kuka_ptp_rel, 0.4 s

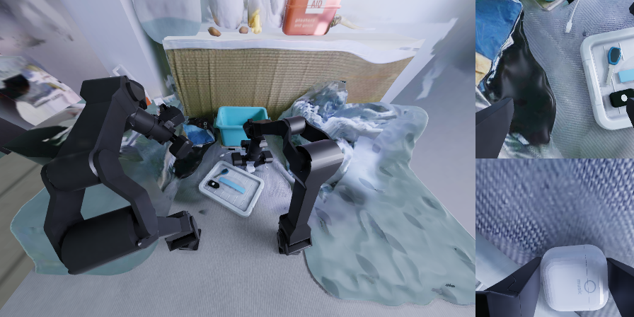R joints 19 108 69 -48 -6 6, 315 -43 16, 1 12 -99, 22 -97 -11, 41. L joints 23 75 76 -74 23 59, 268 212 213, 40 -26 -88, -62 -78 -5, 80. Camera -67 0 554, 63 2 -78, 4 -100 0

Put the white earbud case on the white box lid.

R: PTP_REL {A1 -2.44, A2 1.34, A3 5.89, A4 -4.38, A5 0.01, A6 1.98}
R: GRIP(27.8)
L: GRIP(80.0)
